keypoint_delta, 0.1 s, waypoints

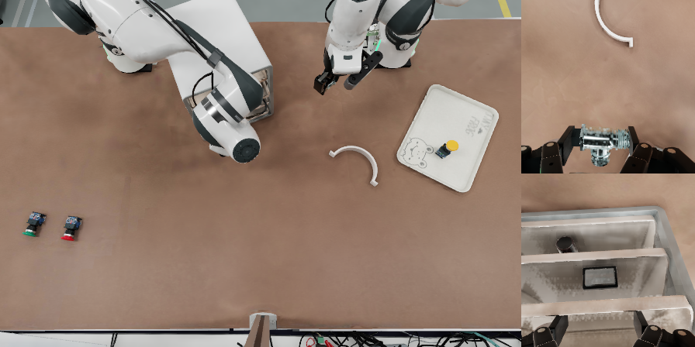R -152 889 549, -29 62 73, -93 -1 -36, 74. L 183 799 564, -2 100 4, -69 1 -72, 61. Camera 1045, -2 94 33, 100 3 0

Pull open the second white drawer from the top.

R514493468504528474514530473 L500500498528500532472501473
